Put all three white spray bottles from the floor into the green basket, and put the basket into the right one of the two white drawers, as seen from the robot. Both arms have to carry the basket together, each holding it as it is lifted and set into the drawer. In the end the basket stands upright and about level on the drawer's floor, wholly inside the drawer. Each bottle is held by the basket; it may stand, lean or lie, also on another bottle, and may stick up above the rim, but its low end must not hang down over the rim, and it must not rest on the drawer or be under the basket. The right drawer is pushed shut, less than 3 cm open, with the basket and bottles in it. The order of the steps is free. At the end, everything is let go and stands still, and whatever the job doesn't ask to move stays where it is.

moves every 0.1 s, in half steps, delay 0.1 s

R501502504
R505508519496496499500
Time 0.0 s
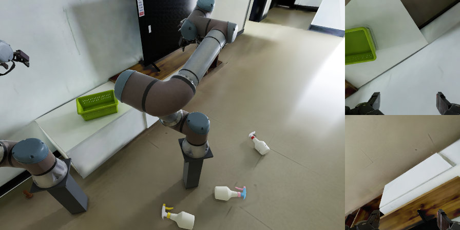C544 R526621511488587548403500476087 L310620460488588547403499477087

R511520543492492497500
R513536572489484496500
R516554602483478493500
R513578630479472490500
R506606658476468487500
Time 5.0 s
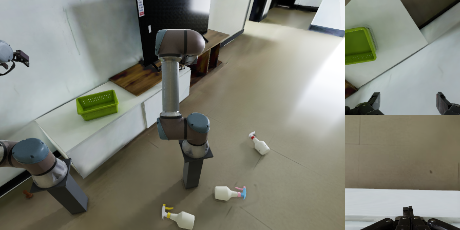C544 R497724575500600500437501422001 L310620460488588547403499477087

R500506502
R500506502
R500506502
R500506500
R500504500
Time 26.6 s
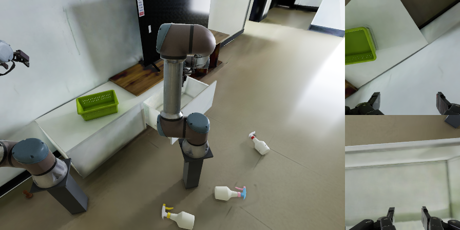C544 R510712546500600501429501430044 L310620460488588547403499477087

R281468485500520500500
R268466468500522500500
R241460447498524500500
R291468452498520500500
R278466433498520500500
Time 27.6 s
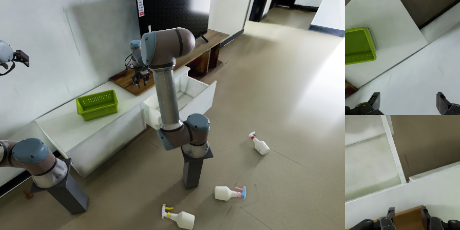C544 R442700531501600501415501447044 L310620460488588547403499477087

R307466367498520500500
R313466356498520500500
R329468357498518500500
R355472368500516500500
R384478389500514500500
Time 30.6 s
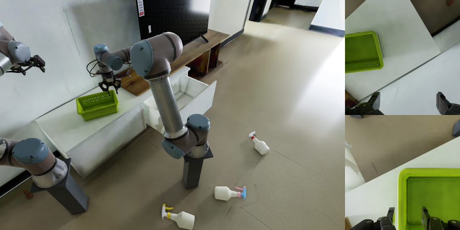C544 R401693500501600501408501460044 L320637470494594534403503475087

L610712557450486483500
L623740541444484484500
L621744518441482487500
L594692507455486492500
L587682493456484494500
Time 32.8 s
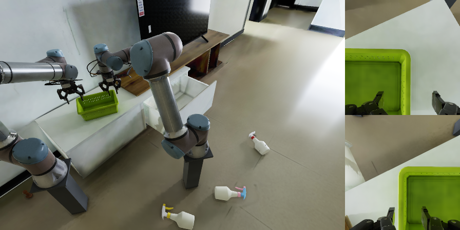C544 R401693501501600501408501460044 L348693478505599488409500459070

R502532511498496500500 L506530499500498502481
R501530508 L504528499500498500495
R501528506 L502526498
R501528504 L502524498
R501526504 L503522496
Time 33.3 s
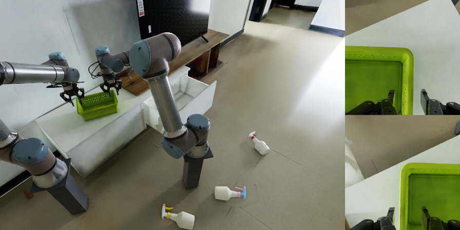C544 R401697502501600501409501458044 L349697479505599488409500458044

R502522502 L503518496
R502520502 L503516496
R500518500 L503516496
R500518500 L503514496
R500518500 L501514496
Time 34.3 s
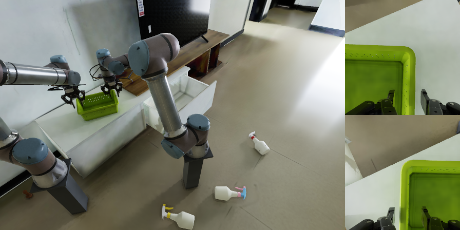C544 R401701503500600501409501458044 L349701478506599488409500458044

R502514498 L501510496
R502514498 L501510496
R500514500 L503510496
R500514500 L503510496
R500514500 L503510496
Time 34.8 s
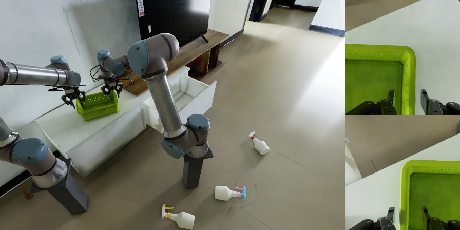C544 R401703503500600501409501458044 L349703478506599488409500458044

R500514498 L501510496
R500512498 L500508498
R500510498 L500508498
R500508498 L500506498
R500506498 L500504498
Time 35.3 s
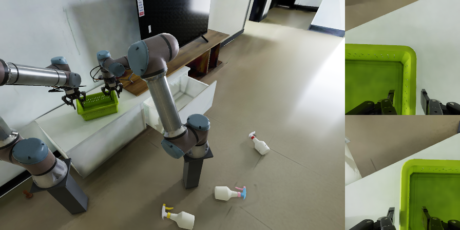C544 R401704503500600501409501458044 L349704478506599488409500458044

R500504498 L500504498
hold
hold
hold
hold
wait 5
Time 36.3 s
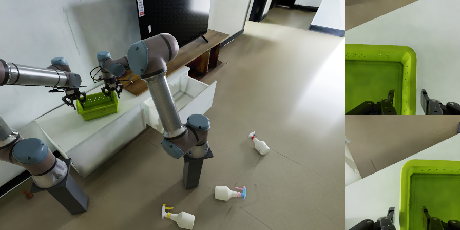C544 R401705503501600500409501458044 L349704478505599488409500458044

R500500502500498500460 L500498500500498502460
R500500502500498500460 L500498500500498500460
R500500502500498500460 L500498500500498500460
hold
R500500502500500500465 L500498500500500500466
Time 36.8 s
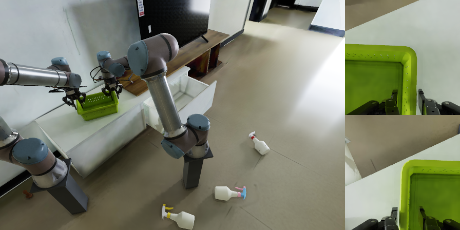C544 R401704503501600500409501458028 L349704478505599488410500457027

R500500502500500500480 L500498500500500500480
R500500500500500500493 L500498500500500500494
R500500500500500500494 L500498500500500500494
R500500500500500500494 L500498500500500500494
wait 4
R502488500 L500488502
R502476500 L500476502
R502464500 L500464502
R502454500 L500456502
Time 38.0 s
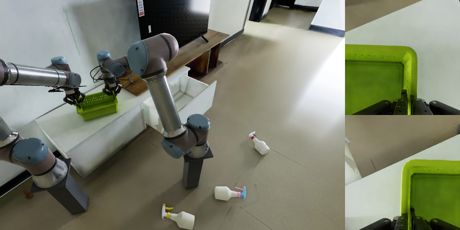C544 R401704503501600500410501457006 L349703478505599487410499457006

R502450500 L500452502
R500448500 L500452502
R500456500 L500458502
R500468500 L500470502
R500478500 L500482502
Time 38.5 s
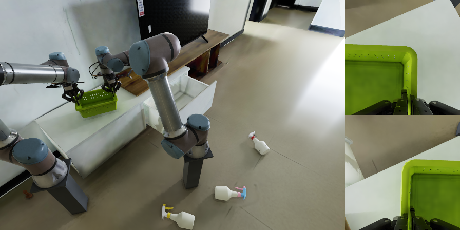C544 R401697503501600500410501457006 L349696478505599487410499457006

R500486500 L500490502
R500492500 L500496502
R500494500
R500496500
R500496500
R500496500
R500496500
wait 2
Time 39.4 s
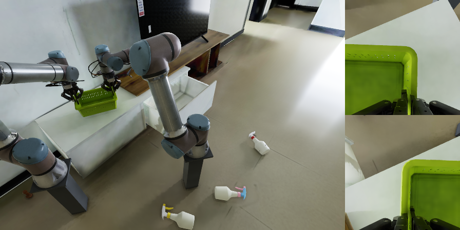C544 R401695503501600500410501457006 L350695478505599487410500457006

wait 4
R511500506 L511500504
R523502510 L521500508
R532502516 L532500512
R540502517 L540502513500498500494
R543502520500498500494 L544502516
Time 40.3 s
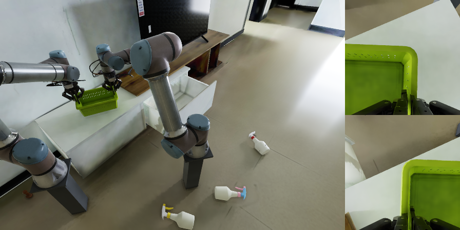C544 R403695504501600500410501457006 L351694479505599488410500457006

R545502520 L548502517
R545502520 L546500516
R545502522 L546500514500496500494
R545502522500496500494 L546500514
R544502524 L548502515
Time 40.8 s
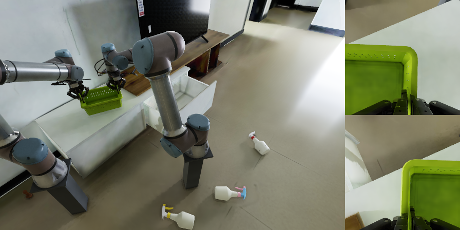C544 R410695507500600500410500457006 L358694481505599488410500456006

R544502524 L548502515500496500494
R544502524500496500494 L548502515
R544502524 L548502515500496500494
R542502524500496500494 L546502514500496500494
R542502524500496500494 L546502514498494500494
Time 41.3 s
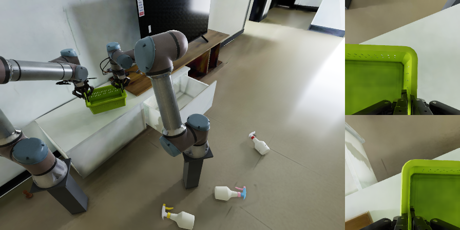C544 R416695510500600500411500455006 L365694484506599489411500455006

R542500524500494498494 L546502514
R544500524 L548500515
R544500524 L548500515500496502494
R545502522500496500494 L548502513500496502494
R545502522500496500494 L548502513
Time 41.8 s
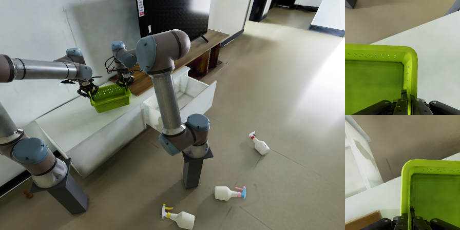C544 R422695514501600500412501453006 L372694486506599489412500453006

R543502522 L546502514500496500494
R542502524500496500494 L546502514
R542502524 L546502514498494500494
R544502524500494500494 L548502515
R544502524 L548502515
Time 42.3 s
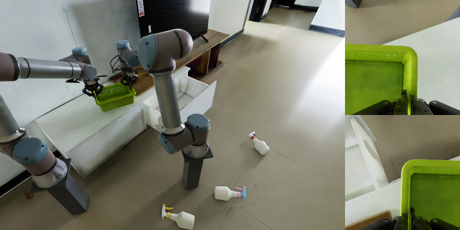C544 R429695517500600500413500451006 L379694489506599489413500451006

R544502524 L548502515500494500494
R544502524500494500494 L548502513
R543500522 L547502513
R543500522 L547502513500496500494
R543502522500496500494 L546502514
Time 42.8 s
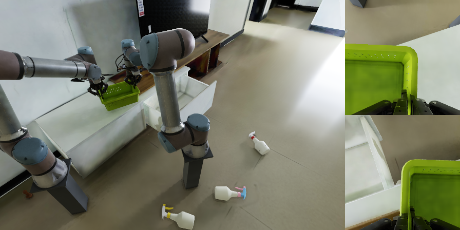C544 R435695521500600500414500449006 L386694491506599489414500449006

R542502524 L548502515498496500494
R542502524500496500494 L548502515
R542502524 L548502515498494500494
R542502524500494498494 L548502513
R542500524 L547502513
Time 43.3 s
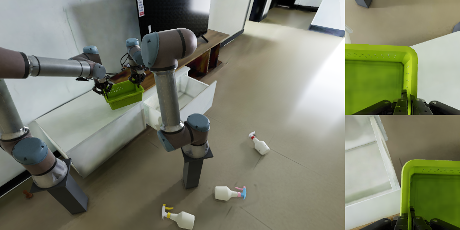C544 R441695524500600500415500447006 L392694493507599489415500447006

R542500524 L547502513500496500494
R543502522500496500494 L548500513500496500494
R543502522 L548500513
R545502522500496500494 L548502515500496500494
R544502524 L548502515498494500494
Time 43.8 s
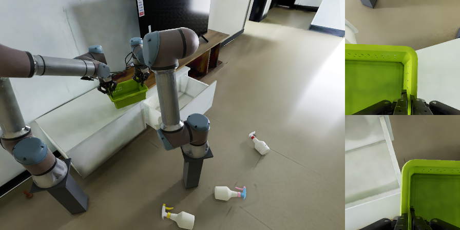C544 R447695527501600500416501445006 L399694495507599489416500445006

R544502524500494500494 L548502515
R543502522 L546502514
R541502522 L547502513498496502494
R541502522500496500494 L547502513500496502494
R543502522 L548502513
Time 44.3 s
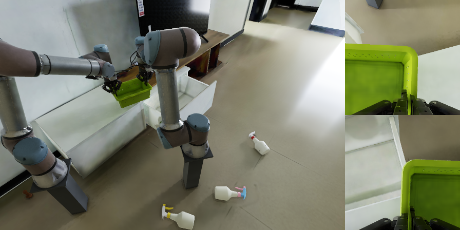C544 R454695531500600500418500443006 L406694498507599489418500443006

R542500524500496500494 L548502513500496500494
R542500524 L548502515
R542500524500494500494 L548502515500494500494
R541502522 L546502514
R541502522 L547502513
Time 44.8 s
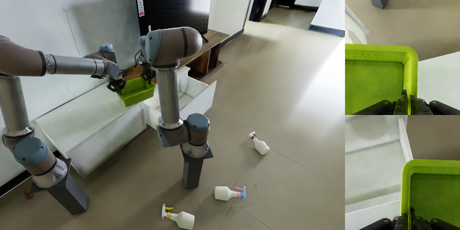C544 R460695535500600500419500442006 L413694501507599490419500441006

R541502522500496500494 L547502513498496500494
R543502522500496500494 L548502513498496500494
R543502522500496500494 L548502513
R543502522500494500494 L548502513498496500494
R543502522 L548502515498494500494
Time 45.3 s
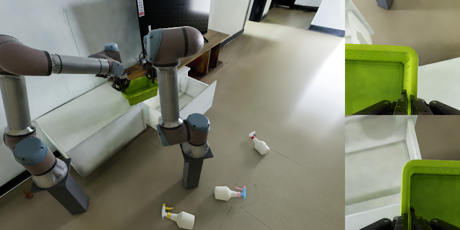C544 R465695538500600500420500440006 L419694503507599490420500440006

R541502522 L547502513
R541502522500496498494 L547502513
R541502522 L547502513500496502494
R540502524500496498494 L548502515
R542502524 L548502515500496500494
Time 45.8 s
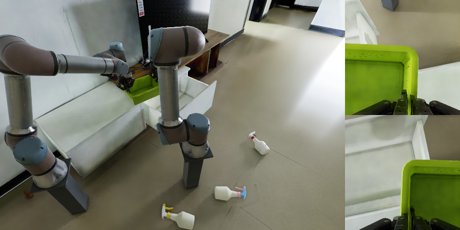C544 R472695541500600501421501438006 L427694505508599490422500438006

R542502524500494500494 L548502515
R542504524 L548502515500494500494
R541504522 L546502514
R541504522500496500494 L546502514
R541504522498496500494 L546502514498496500494
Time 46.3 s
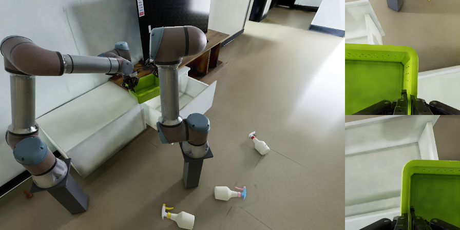C544 R478695545500600501423501436006 L434694508508599490423500436006

R540504524 L548502515498496500494
R540504524498494500494 L548502513
R541504522 L550502513500496500494
R543504522 L550502513500496500494
R541504522500496500494 L548502513
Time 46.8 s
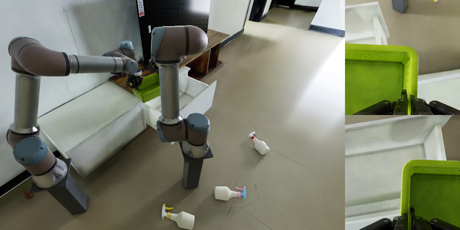C544 R484695548500600501424501435006 L441694510508599490424500435006

R541504522 L547502513500496502494
R541504522500496500494 L546502514500496502494
R540504524 L548502515500494502494
R540504524500494500494 L548504515
R540504524 L548504515
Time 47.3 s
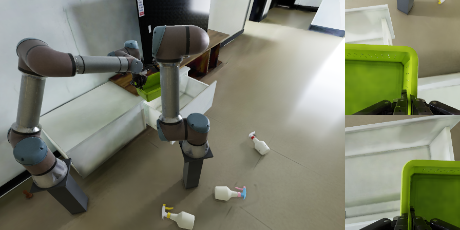C544 R490695551500600501426501433006 L448694513508599490426500433006

R541504522 L548504515498496500494
R539504521498494500494 L546502514
R539504521 L546502514498496500494
R539504521 L547502513
R541504522498496500494 L548502513500494500494
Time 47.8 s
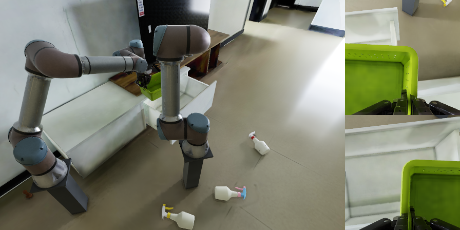C544 R496695555500600501427501431006 L455694515508599490427499431006

R541504522 L548502513
R541504522500496500494 L550504513
R541504522 L548502515500496500494
R541504520500494500494 L546502514
R539504521 L546502514500496500494
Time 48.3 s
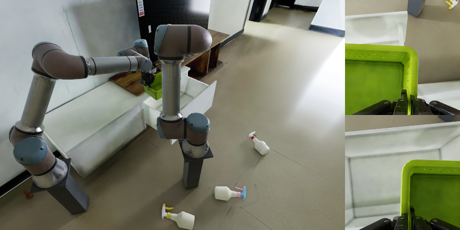C544 R502694558500600501428501430006 L462694517509599491429500430006

R539504521 L546502514
R541504522498494500494 L548502515500494500494
R541504522 L548502515
R541504522 L550502515
R541504520498496500494 L548504515498496500494
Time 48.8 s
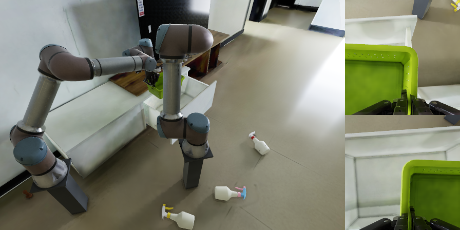C544 R508694562500600501430501428006 L468694520509599491430500428006

R539504519 L546504514
R539506519500496500494 L547506513498496500494
R539508519 L547506513
R539510519500494500494 L548508513500494500494
R539510521 L548508515
